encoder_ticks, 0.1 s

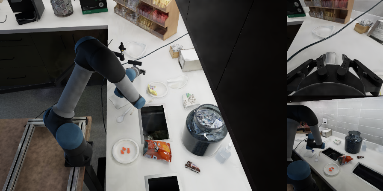R joints -140 -48 116 -206 -63 -22, 345 612 58, 21 77 -60, 96 -26 0, 61. Camera 327 -510 1128, 4 64 -77, 100 -4 1
457,1500,3372,-295,1330,1792,61

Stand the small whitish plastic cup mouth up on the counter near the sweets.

478,1524,3348,-302,1315,1807,85
